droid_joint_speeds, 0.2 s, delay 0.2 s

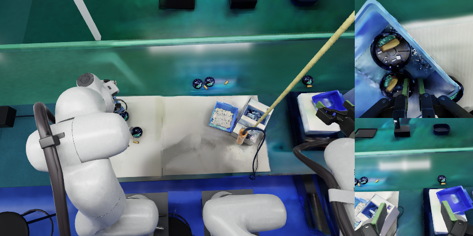R joints 3 -56 -58 -154 -2 155 -53, 351 -542 380, 83 1 -56, 1 -100 -1, 91. L joints 1 21 13 -135 -12 155 31, 490 340 23, 0 0 -100, -8 -100 0, 19. Camera 63 -5 1114, 33 0 -95, -3 -100 -2

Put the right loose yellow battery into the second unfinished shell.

[0.00, 0.00, 0.00, 0.00, 0.00, 0.00, 0.00, 0.00, -0.09, -0.30, 0.11, -0.03, 0.17, -0.25, -0.14, 0.81]
